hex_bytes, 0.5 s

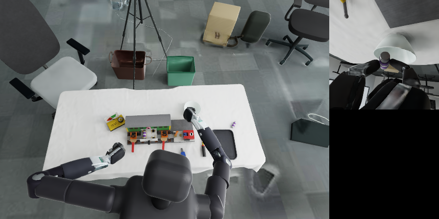R 201 1096 527, 38 71 59, -91 17 38, 17, tips 17 21 127, 21 69 146, 6 39 86, -11 34 83, -29 33 81. L -251 1047 303, -11 57 81, 99 0 14, 0, tips -34 23 127, -30 57 142, -11 34 85, 6 36 82, 22 39 80. Camera 1197, 1 89 46, 100 -2 0

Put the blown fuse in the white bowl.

7188CAA6D8339518B9FFF800800800800800800800800800800800800800800800800800800800800800FFF800800800800800800800800800800800800800800800
